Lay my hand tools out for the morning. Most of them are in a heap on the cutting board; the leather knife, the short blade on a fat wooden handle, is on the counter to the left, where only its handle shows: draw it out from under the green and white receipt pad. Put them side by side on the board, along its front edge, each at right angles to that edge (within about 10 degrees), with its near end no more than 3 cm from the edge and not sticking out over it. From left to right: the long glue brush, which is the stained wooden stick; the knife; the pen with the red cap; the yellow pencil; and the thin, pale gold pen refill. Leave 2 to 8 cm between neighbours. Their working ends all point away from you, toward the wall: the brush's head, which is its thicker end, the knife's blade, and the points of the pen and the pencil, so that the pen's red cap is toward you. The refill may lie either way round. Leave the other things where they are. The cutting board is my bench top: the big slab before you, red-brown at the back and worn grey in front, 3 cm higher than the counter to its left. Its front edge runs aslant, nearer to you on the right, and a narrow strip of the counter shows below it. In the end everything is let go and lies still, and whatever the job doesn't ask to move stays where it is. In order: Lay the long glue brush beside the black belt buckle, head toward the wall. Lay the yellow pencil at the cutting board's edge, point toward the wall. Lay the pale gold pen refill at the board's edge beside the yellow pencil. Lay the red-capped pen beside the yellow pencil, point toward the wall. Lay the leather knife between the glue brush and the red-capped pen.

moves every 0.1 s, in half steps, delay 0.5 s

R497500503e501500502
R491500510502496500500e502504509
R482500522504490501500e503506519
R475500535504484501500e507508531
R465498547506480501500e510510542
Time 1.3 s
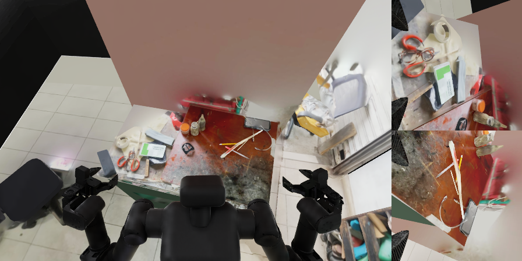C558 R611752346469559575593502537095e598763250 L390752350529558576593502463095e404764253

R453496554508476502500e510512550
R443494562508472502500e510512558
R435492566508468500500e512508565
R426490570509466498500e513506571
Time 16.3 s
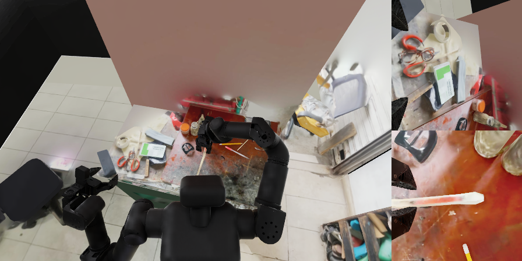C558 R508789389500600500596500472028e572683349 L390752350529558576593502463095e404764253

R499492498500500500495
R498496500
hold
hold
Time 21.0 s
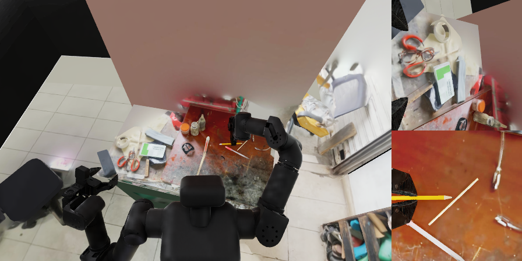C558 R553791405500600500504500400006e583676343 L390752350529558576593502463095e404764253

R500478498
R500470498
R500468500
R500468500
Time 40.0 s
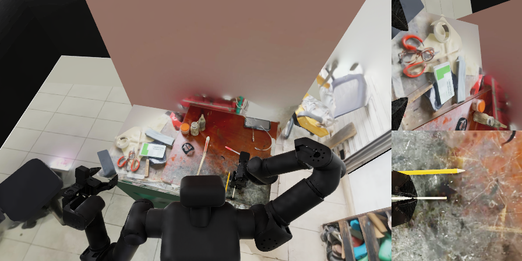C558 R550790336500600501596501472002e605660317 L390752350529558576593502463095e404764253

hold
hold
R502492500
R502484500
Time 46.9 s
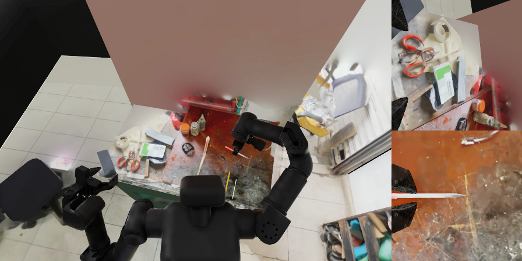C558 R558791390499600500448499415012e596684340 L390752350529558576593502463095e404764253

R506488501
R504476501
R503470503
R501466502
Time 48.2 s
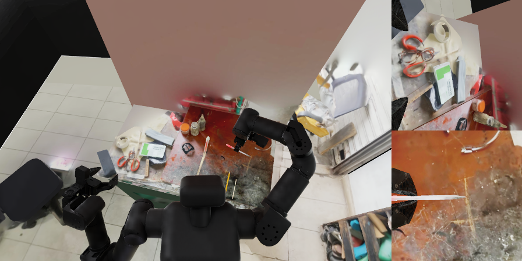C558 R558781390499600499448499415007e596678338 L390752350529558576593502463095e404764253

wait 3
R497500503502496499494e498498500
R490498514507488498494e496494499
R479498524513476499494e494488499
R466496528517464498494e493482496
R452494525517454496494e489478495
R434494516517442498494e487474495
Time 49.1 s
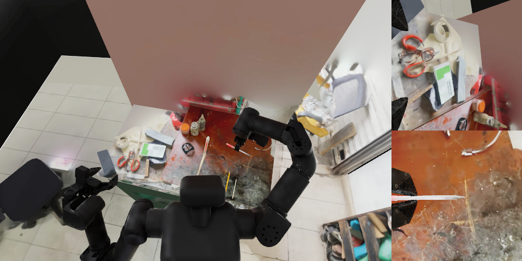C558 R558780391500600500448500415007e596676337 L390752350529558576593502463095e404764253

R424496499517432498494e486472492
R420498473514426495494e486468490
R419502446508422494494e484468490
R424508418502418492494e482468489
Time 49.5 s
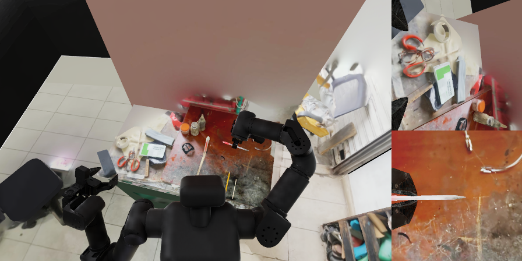C558 R553779397500599511467510406007e594674337 L390752350529558576593502463095e404764253

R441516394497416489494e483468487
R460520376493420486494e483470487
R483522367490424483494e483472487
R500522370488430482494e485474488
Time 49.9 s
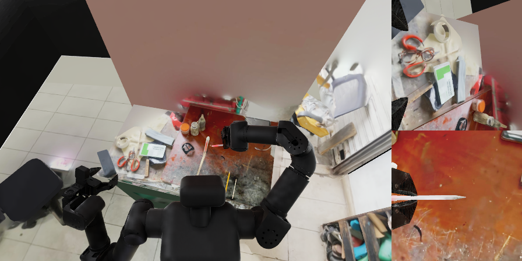C558 R536779396493598521518522404007e591668335 L390752350529558576593502463095e404764253

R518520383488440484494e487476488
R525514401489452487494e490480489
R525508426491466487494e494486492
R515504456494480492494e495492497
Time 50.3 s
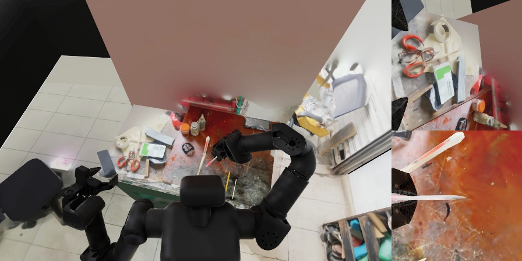C558 R524782373490599513572516432007e588662333 L390752350529558576593502463095e404764253

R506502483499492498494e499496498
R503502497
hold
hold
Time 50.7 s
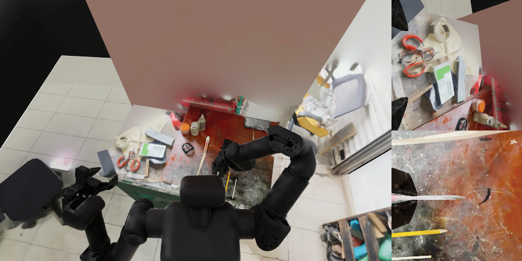C558 R527786351498600502594503466007e586658331 L390752350529558576593502463095e404764253

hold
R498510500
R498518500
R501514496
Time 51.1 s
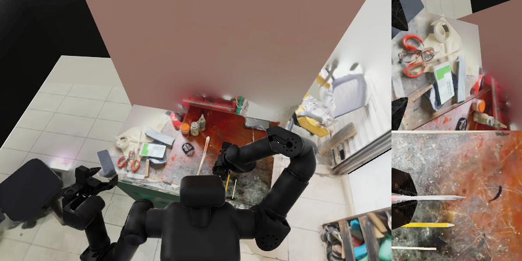C558 R529786347500600500596500472007e585657331 L390752350529558576593502463095e404764253

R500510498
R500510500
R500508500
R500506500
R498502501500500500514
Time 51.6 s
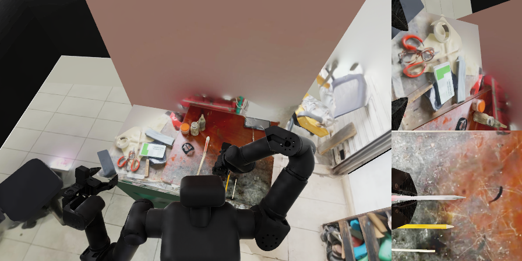C558 R529788347500600501596500472007e584658331 L390752350529558576593502463095e404764253

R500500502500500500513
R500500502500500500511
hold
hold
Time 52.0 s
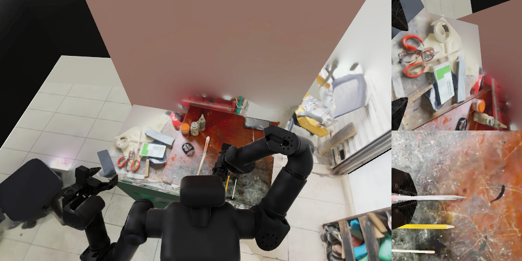C558 R529789347500600500596500472007e584659332 L390752350529558576593502463095e404764253

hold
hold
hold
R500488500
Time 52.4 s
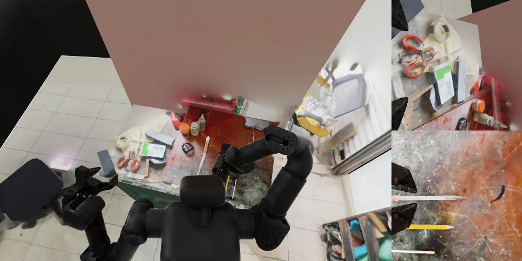C558 R529790347500600500596500473019e584659333 L390752350529558576593502463095e404764253

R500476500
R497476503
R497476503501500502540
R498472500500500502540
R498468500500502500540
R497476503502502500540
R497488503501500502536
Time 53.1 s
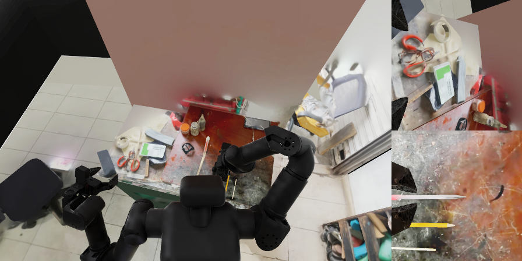C558 R529787347501600500596499473020e584658331 L390752350529558576593502463095e404764253

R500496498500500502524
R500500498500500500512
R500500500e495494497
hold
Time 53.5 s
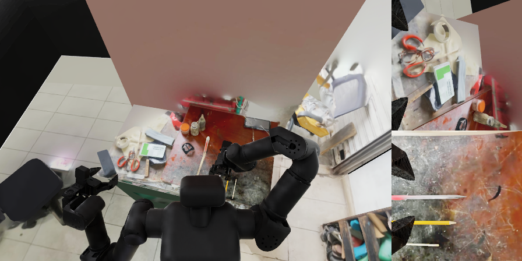C558 R529782347501600500596499472065e586656328 L390752350529558576593502463095e404764253

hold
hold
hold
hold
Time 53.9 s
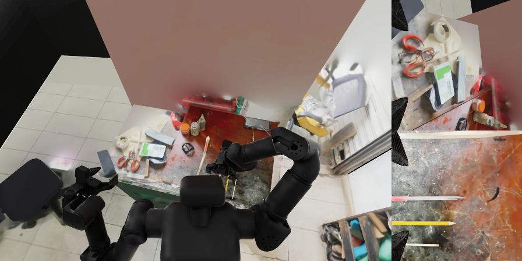C558 R529781347500600500596500472095e587655327 L390752350529558576593502463095e404764253

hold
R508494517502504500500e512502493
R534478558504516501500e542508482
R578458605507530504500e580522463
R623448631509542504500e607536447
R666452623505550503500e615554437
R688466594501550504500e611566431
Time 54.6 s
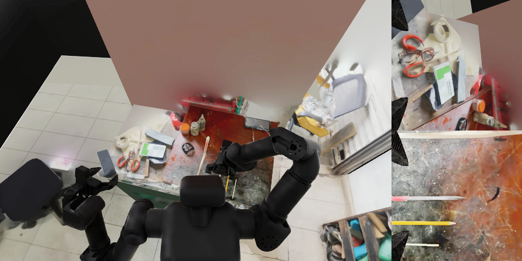C558 R529781347500600500596500472095e588655327 L390752350529558576593502463095e404764253

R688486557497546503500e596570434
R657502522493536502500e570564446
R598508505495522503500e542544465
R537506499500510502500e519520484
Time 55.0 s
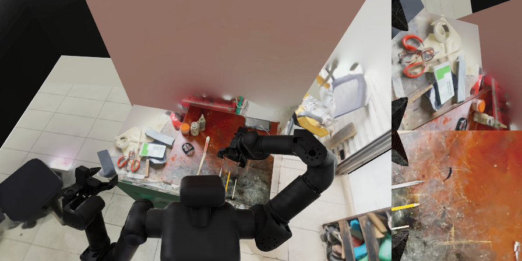C558 R544774364501600503590501456095e600658321 L390752350529558576593502463095e404764253

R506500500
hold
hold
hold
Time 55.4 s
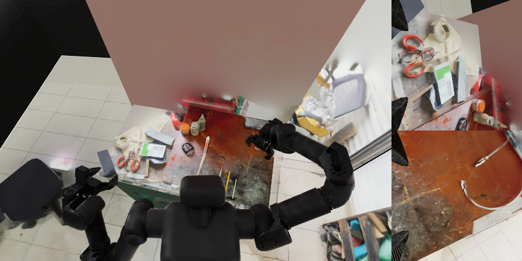C558 R583771377501600500572500430095e619671308 L390752350529558576593502463095e404764253

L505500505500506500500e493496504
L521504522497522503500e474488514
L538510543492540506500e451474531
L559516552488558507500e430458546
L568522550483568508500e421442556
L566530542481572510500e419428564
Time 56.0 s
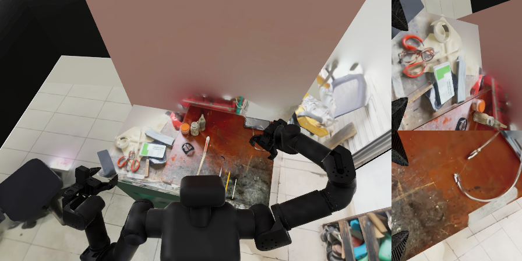C558 R586771377500600500570500428095e621673307 L391752350530558576592502462095e403763254

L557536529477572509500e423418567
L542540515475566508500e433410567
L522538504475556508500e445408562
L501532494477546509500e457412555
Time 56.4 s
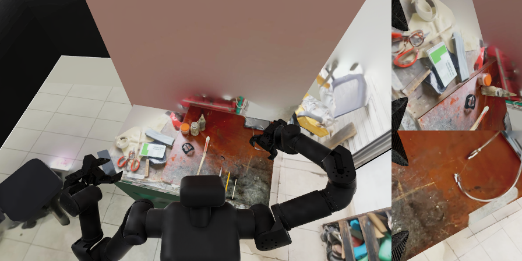C558 R586771377500600500570500428095e621673306 L399754357546563562579503438095e395759258

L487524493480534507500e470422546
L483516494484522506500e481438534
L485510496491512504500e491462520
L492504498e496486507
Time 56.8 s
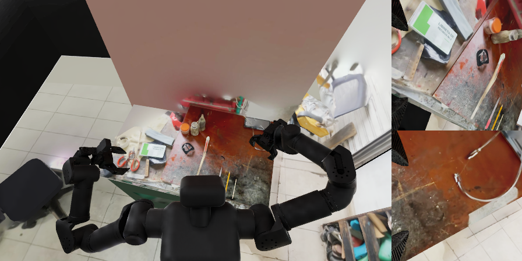C558 R586771377500600500570500428095e621673306 L412761363566573517532494405095e378740273

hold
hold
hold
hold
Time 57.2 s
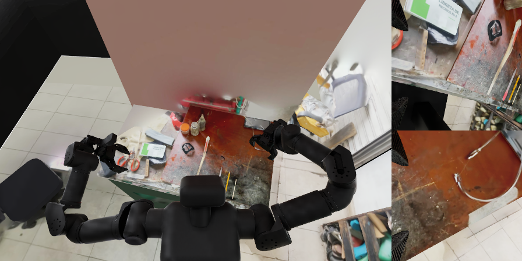C558 R586771377500600500570500428095e621673306 L411765362564577494511483402095e372726282

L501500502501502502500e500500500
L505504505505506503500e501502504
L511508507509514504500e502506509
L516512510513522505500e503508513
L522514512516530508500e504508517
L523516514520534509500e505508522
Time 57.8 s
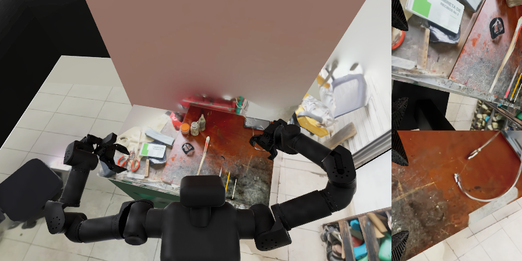C558 R586771377500600500570500428095e621673306 L410766362563577491509482402095e372725283

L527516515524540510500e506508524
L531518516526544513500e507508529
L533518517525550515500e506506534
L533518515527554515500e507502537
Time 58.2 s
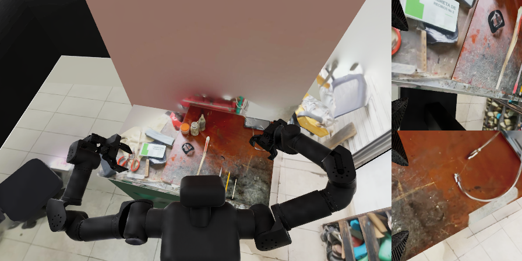C558 R586771377500600500570500428095e621673306 L412768363558581490497489401095e372725285

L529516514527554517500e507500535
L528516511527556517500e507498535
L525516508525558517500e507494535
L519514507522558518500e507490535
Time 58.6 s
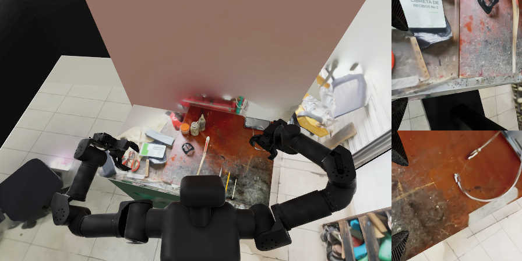C558 R586771377500600500570500428095e621673306 L417772366547587488467505406095e373727290

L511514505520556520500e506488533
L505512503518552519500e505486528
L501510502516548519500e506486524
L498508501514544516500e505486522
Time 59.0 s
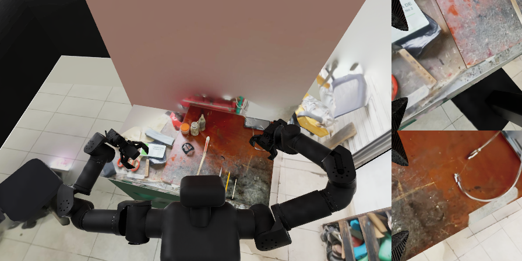C558 R586771377500600500570500428095e621673306 L423776368530595489430514430095e375727297

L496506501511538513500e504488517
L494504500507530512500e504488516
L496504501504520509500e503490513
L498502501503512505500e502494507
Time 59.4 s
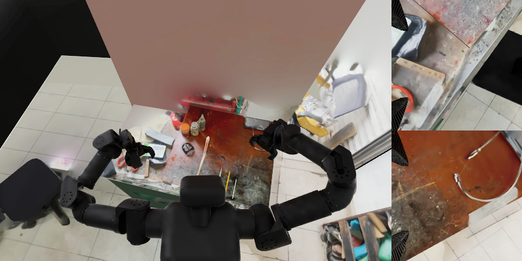C558 R586771377500600500570500428095e621673306 L424780368512599494407509465095e376724303

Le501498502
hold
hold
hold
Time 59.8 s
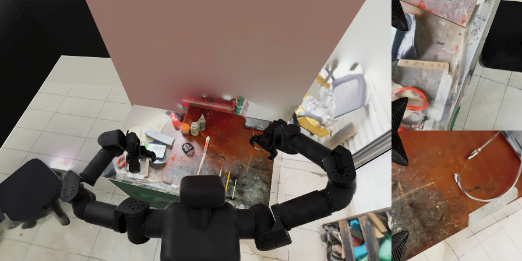C558 R586771377500600500570500428095e621673306 L422781368502600499401501490095e376722307

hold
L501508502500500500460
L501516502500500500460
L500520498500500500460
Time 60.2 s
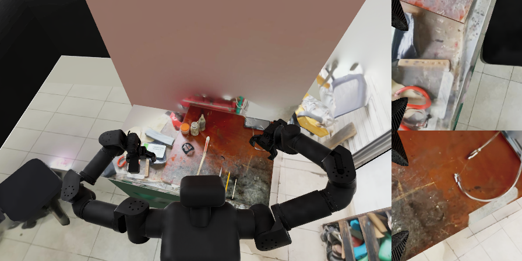C558 R586771377500600500570500428095e621673306 L422781368500600500400500493095e376721307

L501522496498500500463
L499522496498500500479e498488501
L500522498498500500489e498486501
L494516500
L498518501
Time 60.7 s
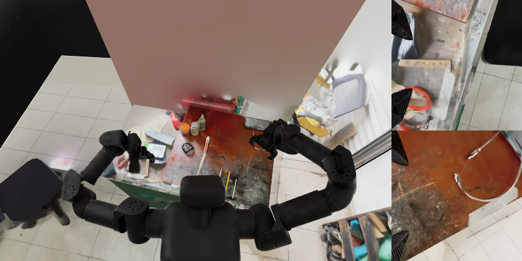C558 R586771377500600500570500428095e621673306 L422783369500600501400500493067e377721308

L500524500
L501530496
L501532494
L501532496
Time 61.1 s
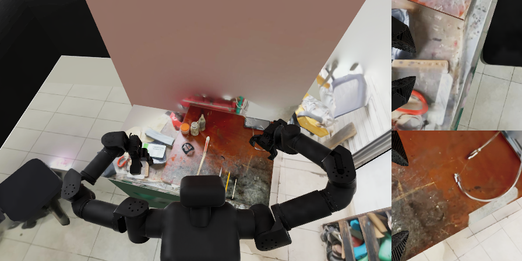C558 R586771377500600500570500428095e621673306 L423788369500600500400500493039e377721308

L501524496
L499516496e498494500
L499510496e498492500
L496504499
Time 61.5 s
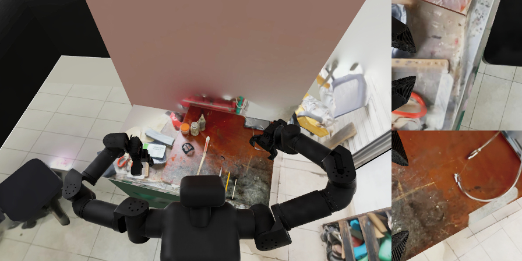C558 R586771377500600500570500428095e621673306 L422792369500600500400500493039e377722308

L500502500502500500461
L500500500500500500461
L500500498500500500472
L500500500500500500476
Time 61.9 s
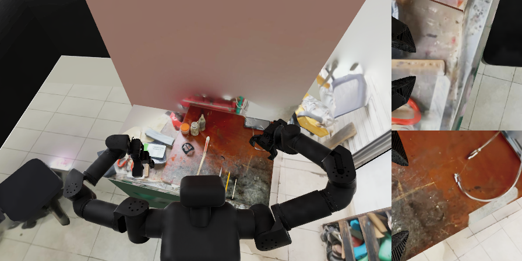C558 R586771377500600500570500428095e621673306 L423797368501600500400501494039e377722308

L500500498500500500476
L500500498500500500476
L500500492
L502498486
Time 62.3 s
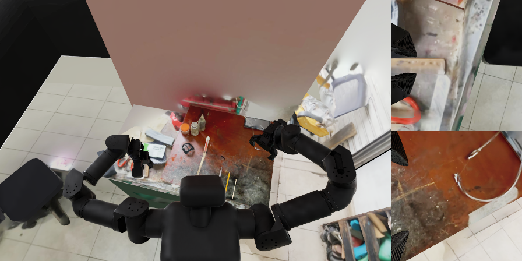C558 R586771377500600500570500428095e621673306 L422797369500600500400500494025e377722308

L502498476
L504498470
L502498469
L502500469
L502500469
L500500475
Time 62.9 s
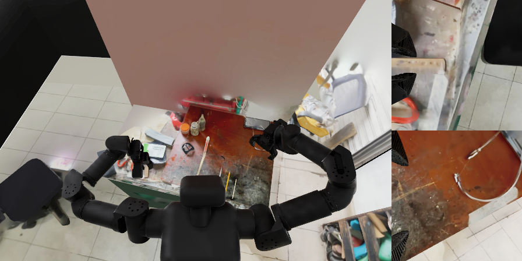C558 R586771377500600500570500428095e621673306 L423797367500600500400500494025e376721306

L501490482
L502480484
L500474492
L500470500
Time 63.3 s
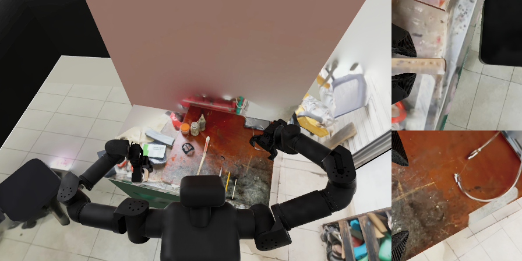C558 R586771377500600500570500428095e621673306 L423796361500600500400500493025e374718302

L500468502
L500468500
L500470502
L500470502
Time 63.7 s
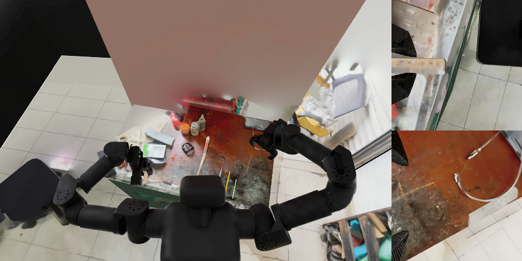C558 R586771377500600500570500428095e621673306 L423795357500600500400500494025e373716299

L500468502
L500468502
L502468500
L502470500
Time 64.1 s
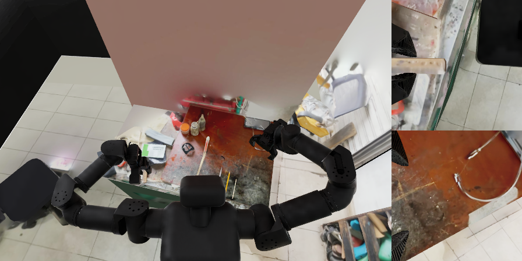C558 R586771377500600500570500428095e621673306 L423788357500600500400500493025e372715299

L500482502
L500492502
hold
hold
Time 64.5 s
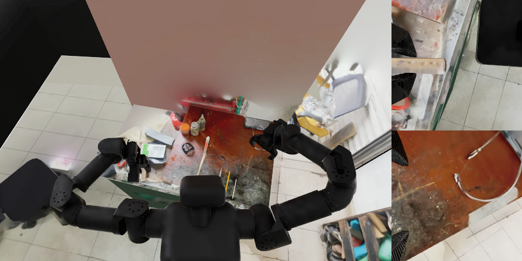C558 R586771377500600500570500428095e621673306 L423783357500600500400500493025e372713298

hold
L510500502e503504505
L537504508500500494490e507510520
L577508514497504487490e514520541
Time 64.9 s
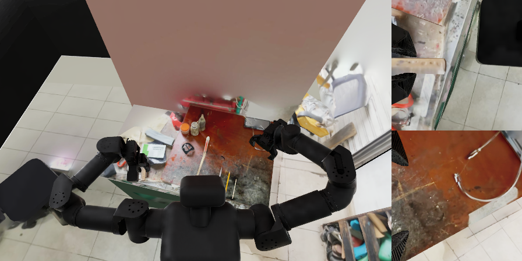C558 R586771377500600500570500428095e621673306 L423779357500600500400500494025e372713299

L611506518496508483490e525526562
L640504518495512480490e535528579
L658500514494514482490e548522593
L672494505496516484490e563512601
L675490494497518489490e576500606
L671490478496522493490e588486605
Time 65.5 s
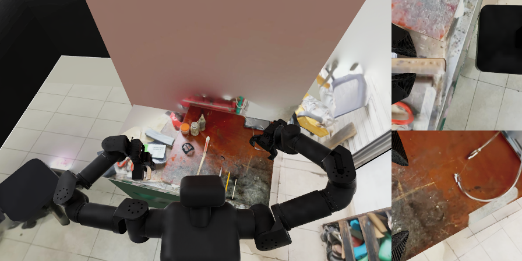C558 R586771377500600500570500428095e621673306 L431780359505600499400505494025e374715302

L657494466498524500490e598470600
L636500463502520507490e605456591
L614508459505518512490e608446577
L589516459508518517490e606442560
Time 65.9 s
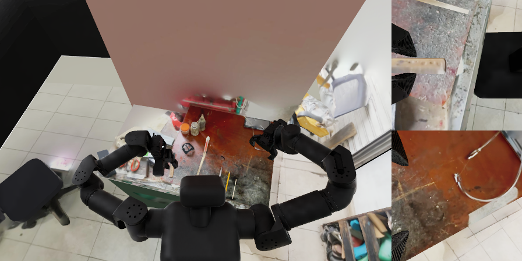C558 R586771377500600500570500428095e621673306 L468780361519598494402519503025e386719323

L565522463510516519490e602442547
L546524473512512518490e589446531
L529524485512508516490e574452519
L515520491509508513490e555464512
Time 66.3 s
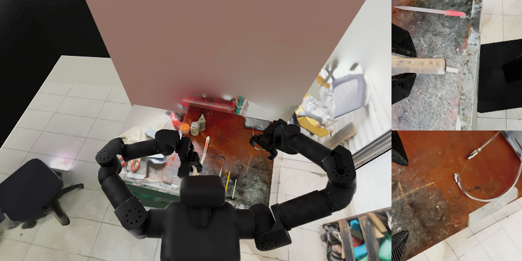C558 R586771377500600500570500428095e621673306 L499779355517598491403519517025e406713343

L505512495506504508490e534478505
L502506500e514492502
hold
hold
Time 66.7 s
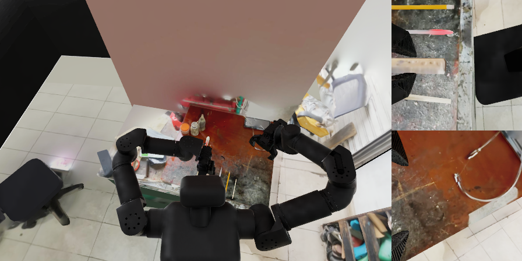C558 R586771377500600500570500428095e621673306 L512784348505600497404506526025e424703352

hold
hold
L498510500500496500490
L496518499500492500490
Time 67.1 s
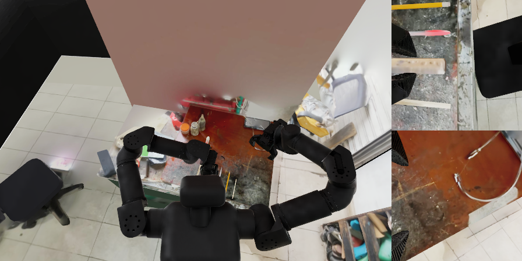C558 R586771377500600500570500428095e621673306 L514786347500600500404500529025e431698353

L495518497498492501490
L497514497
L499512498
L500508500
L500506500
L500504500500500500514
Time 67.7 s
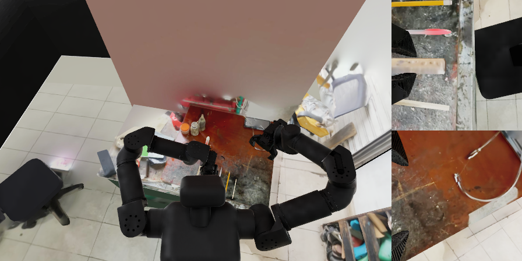C558 R586771377500600500570500428095e621673306 L514787347500600501403500526025e431699353

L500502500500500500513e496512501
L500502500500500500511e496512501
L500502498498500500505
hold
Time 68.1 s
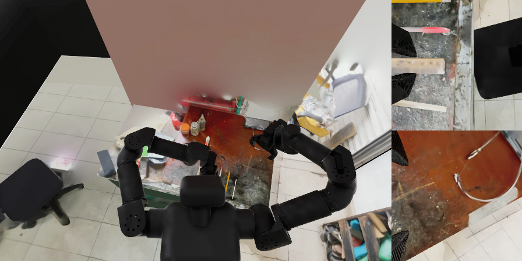C558 R586771377500600500570500428095e621673306 L513789347500600500403500524025e431700353

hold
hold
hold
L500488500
